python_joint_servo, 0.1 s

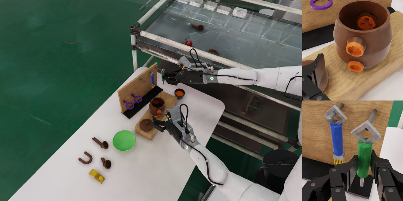R joints 31 -77 -19 69 -135 -6 59, 586 -136 143, 88 25 -40, 27 -96 0, 16. L joints -11 84 14 -75 58 11 35, 457 38 109, 84 -38 -40, -41 -91 -1, 96. Camera 135 486 928, 40 -46 -79, -75 -66 0
right.servo_j([0.535, -1.341, -0.328, 1.210, -2.363, -0.099, 1.033])
right.gripper.move(0.016)
left.servo_j([-0.200, 1.469, 0.242, -1.313, 1.008, 0.187, 0.604])
left.gripper.move(0.096)

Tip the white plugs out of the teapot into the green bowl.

right.gripper.move(0.010)
left.servo_j([-0.260, 1.470, 0.324, -1.258, 0.637, 0.120, 0.929])
left.gripper.move(0.097)
